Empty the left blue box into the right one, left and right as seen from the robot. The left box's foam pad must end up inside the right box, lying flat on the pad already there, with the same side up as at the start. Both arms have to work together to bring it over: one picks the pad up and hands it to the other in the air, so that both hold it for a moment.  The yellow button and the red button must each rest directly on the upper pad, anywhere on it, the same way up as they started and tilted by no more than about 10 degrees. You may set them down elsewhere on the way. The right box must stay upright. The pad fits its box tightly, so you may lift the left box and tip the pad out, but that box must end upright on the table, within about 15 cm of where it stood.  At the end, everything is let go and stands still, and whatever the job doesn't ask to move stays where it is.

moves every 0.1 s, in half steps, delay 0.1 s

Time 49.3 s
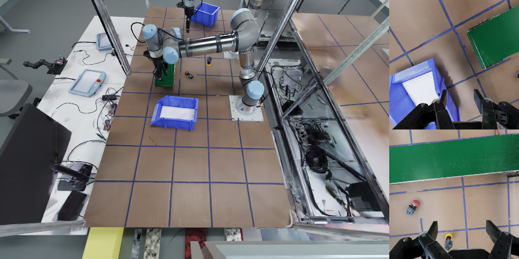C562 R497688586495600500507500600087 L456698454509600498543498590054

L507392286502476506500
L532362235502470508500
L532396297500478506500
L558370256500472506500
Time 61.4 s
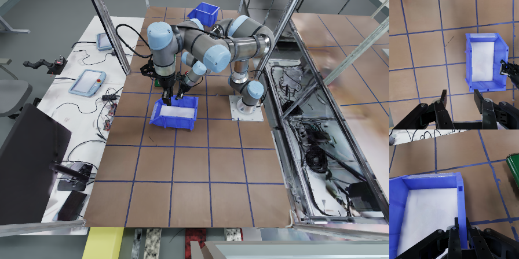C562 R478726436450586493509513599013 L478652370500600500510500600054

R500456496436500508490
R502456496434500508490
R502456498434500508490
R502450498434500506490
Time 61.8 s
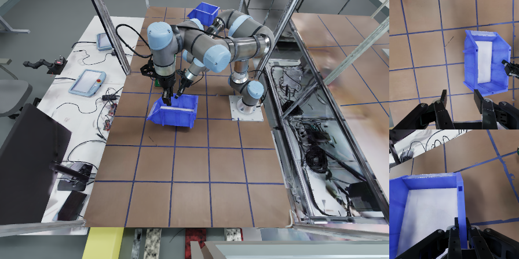C562 R478722435448580471508538592013 L478652370500600500510500600054

R502444498434500506490
R502440498436500506490
R502436498438500506490
R502444498448500506490
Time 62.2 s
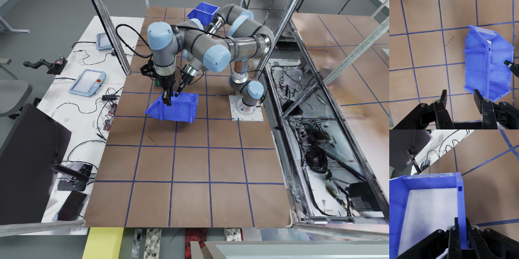C562 R477717435446569451507561579013 L478652370500600500510500600054

R502444498450500506490
R502444498450500506490
R502450500456500505490
R502446500454500505490
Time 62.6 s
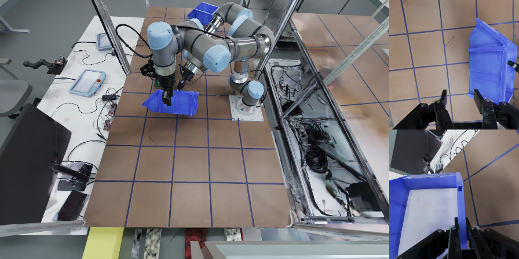C562 R477712434444556438506577564013 L478652370500600500510500600054

R502446500452500506490
R502454500458500503490
R502456500456500503490
R502454500454500503490
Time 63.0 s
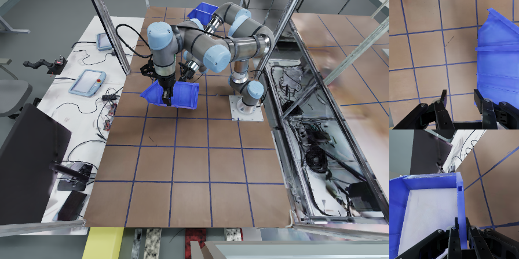C562 R477705434443542429504588548013 L478652370500600500510500600054

R502460500458500503490
R502456500456500503490
R502454500454500503490
R502460500458500503490
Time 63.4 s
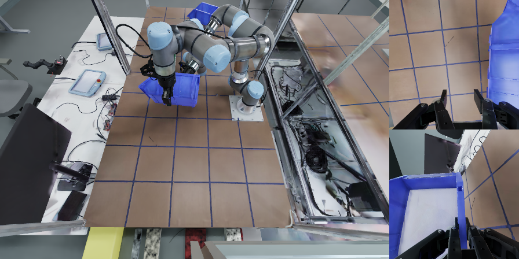C562 R477700434443528423503595532013 L478652370500600500510500600054

R502456500456500505490
R500452500452500506490
R502456500458500505490
R502454500456500505490
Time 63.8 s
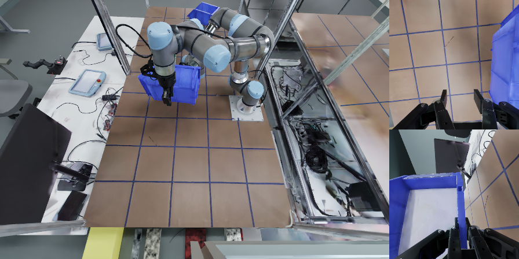C562 R477696434442512419502599514013 L478652370500600500510500600054

R502452500454500505490
R502456500458500503490
R502454502456500503490
R502452502452498504490
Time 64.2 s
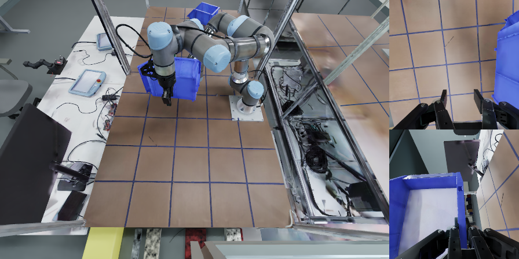C562 R477690434442497419500600496013 L478652370500600500510500600054

R502458502458498503490
R502460500462498505490
R504464500464500503490
R504478500482500503490
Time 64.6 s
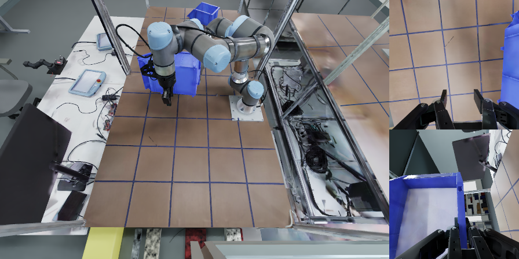C562 R477686434443482420498598479013 L478652370500600500510500600054

R504492500498500500490
R504512500522500499490
R502526498540500497490
R502532500552500496490
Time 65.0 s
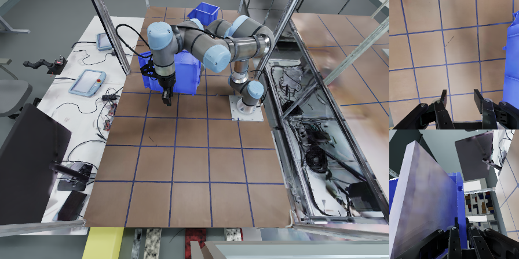C562 R477685434442480421498597476013 L478652370500600500510500600054

R502536502560500496490
R502540502564500494490
R504542502564498494490
R504542504566498494490
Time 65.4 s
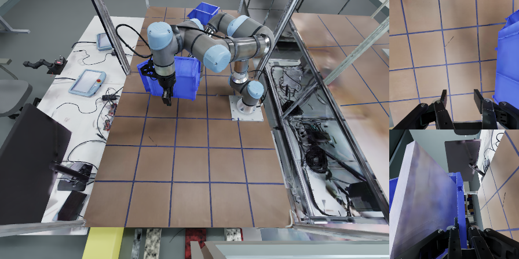C562 R477691434442500418500600500013 L478652370500600500510500600054

R504542504566498494490
R504540504564500496490
R506538502562500496490
R506530502550500496490
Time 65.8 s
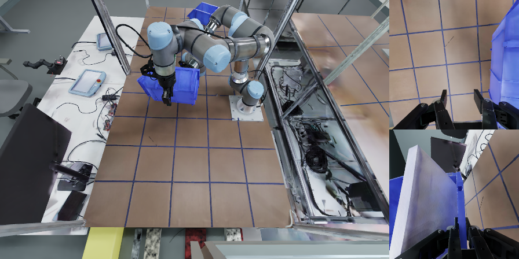C562 R477697434443524422503596527013 L478652370500600500510500600054

R506526502546500497490
R506522502542498497490
R504518502540498497490
R504510502532498499490
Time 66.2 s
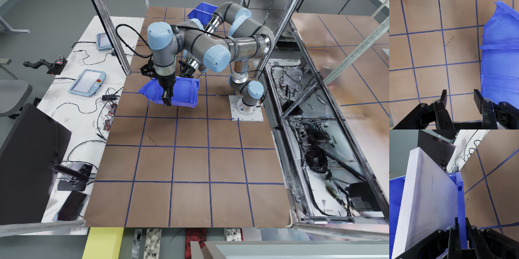C562 R477702434443541429505588547013 L478652370500600500510500600054

R502510502530500499490
R502508500528500499490
R502508500526500499490
R502508500526500499490
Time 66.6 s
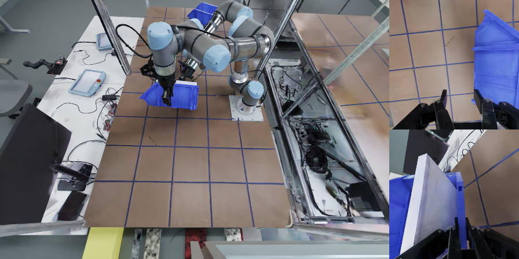C562 R477705435444551435506581559013 L478652370500600500510500600054

R502504500524500499490
R502504500522500499490
R502502500520500499490
R502500500518500499490
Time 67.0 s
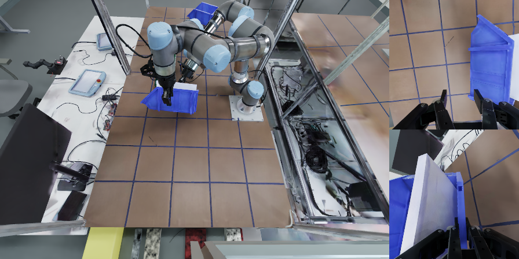C562 R477707435445559441507574567013 L478652370500600500510500600054

R502500500516500499490
R502498498514500500490
R502498498514500500490
R502498498512498500490
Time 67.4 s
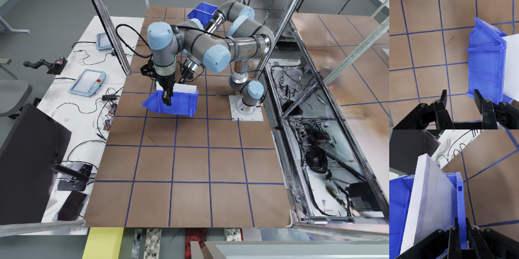C562 R477708435445563446507569572013 L478652370500600500510500600054

R502500498512498500490
R502502498512498500490
R502502498508500500490
R502504498510500500490
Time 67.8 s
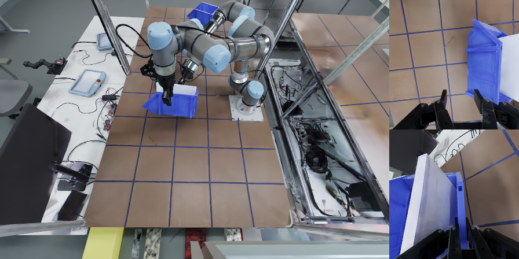C562 R477708435446566449507565576013 L478652370500600500510500600054

R502504500510500500490
R502504500510500500490
R502504500510500500490
R502504498510500500490
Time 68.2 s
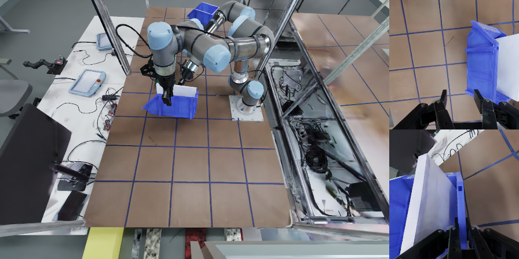C562 R477709435446569452507561579013 L478652370500600500510500600054

R502504498510500500490
R502502498508500500490
hold
hold
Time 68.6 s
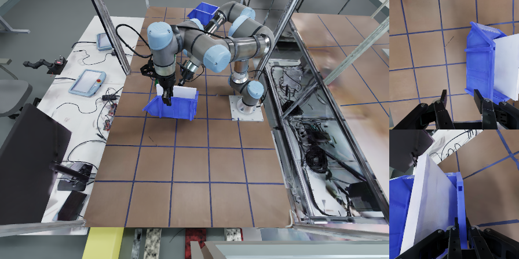C562 R477710435446571454508558581013 L478652370500600500510500600054

hold
hold
hold
hold
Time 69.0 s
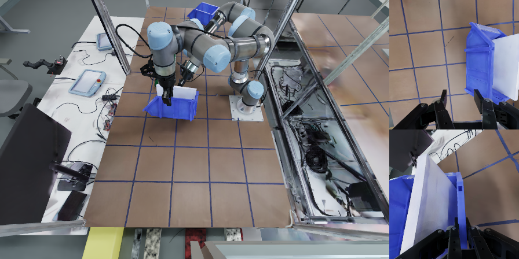C562 R478710435446571455508557582013 L478652370500600500510500600054

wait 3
L491508516498500498500
L470532557492500496500
L444564620486500494500
L422598691478500495500
L433584670480500497500
L433604714476500499500
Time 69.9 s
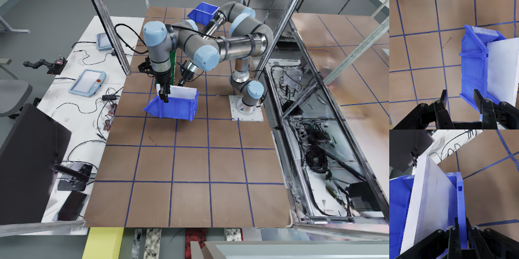C562 R478710435446571455508557582013 L473659382502600495510504599054

L444614746472500503500
L460592703476500503500
L473598721476500507500
L489590706476500509500
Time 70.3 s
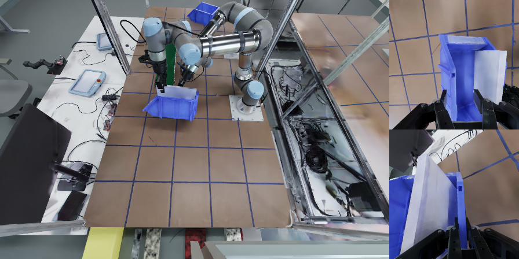C562 R478710435446571455508557582013 L465671407502599485510515598054

L498576676480500509500
L502554628486500506500
L503534580492500504500
L503518544
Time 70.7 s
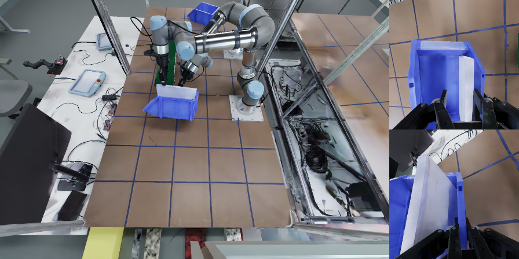C562 R478710435446571455508557582013 L464681428499597477509523597054

L501508522
L500502510
L500500506
hold
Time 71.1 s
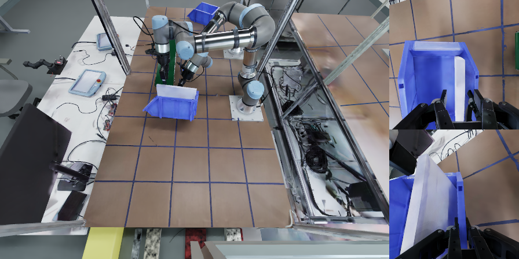C562 R478710435446571455508557582013 L464682432498597476509524597054

hold
hold
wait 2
L498512496500500500495
L496524496500500500495
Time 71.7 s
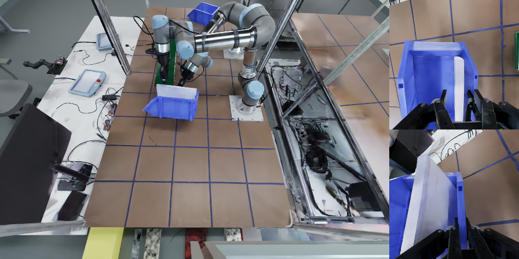C562 R478710435446571455508557582013 L464682433498597476509524597054

L494530494500500500495
L494538494500500500488
L494544492500500500493
L494548490500500500493
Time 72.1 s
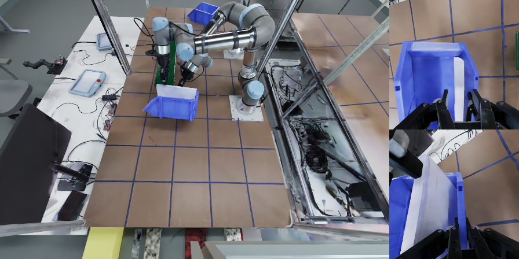C562 R478710435446571455508557582013 L464685432498597476509524597049

L494550490500500500493
L494550490
L496552488
L496552488
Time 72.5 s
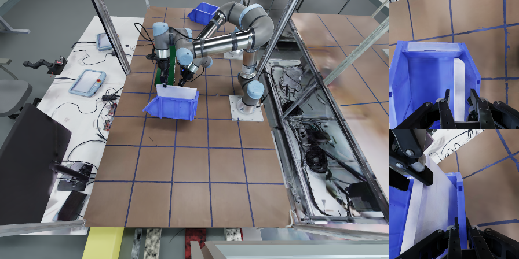C562 R478710435446571455508557582013 L463690432498597476509524597042

L498546488
L498536490500500500460
L500524494500500500460
L500514496500500500460
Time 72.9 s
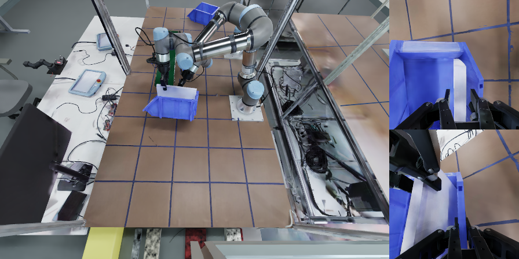C562 R478710435446571455508557582013 L463695430498597476509525597042

L500508498
L500506498500500500474
L500504498500500498487
L500504498500500498487
